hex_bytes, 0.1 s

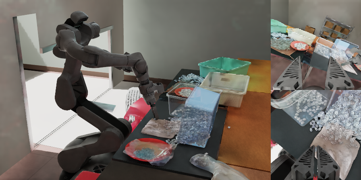R 128 793 1690, 30 95 7, 24 0 -97, 10. L 65 648 2080, 87 35 -35, -23 -33 -91, 119. Camera 827, 0 34 94, 100 0 0

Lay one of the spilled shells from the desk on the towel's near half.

800800800800800800F0A80080080080080080002B
